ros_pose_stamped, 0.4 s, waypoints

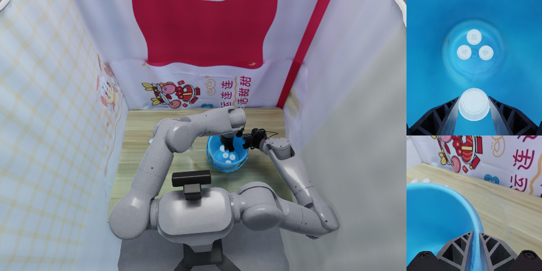R 429 -257 175, 67 51 -54, 53 -84 -12, 4. L 371 -149 170, -2 9 -100, -98 -21 0, 31. Camera -157 -27 1248, 49 -2 -87, -8 -100 -2
right_pose: {position: {x: 0.4294, y: -0.2568, z: 0.1752}, orientation: {x: -0.850, y: -0.217, z: -0.444, w: 0.185}}
right_gripper: {position: 0.0039}
left_pose: {position: {x: 0.3707, y: -0.1489, z: 0.1697}, orientation: {x: -0.778, y: 0.626, z: 0.036, w: 0.032}}
left_gripper: {position: 0.0309}

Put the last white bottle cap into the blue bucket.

right_pose: {position: {x: 0.4294, y: -0.2569, z: 0.1751}, orientation: {x: -0.849, y: -0.217, z: -0.444, w: 0.185}}
right_gripper: {position: 0.0000}
left_pose: {position: {x: 0.3679, y: -0.1522, z: 0.0666}, orientation: {x: -0.778, y: 0.626, z: 0.039, w: 0.032}}
left_gripper: {position: 0.0202}
